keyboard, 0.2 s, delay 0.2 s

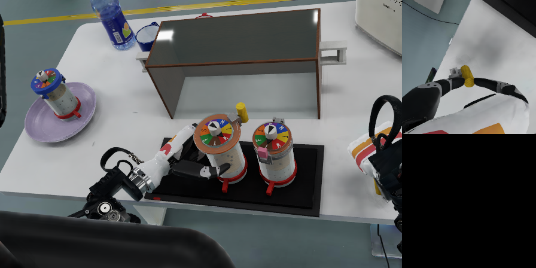R 140 650 350, 16 98 6, -30 -1 96, 13, tips -8 114 203, -9 151 205, -16 119 145, -37 124 145, -55 128 144. L -119 629 437, 96 23 -17, 17 0 98, 65, tips -16 103 185, -14 193 188, 1 134 131, 21 141 129, 39 150 128. Camera 715, -20 77 60, 97 25 0

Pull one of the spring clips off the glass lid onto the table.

R> f10 x13 L> x46
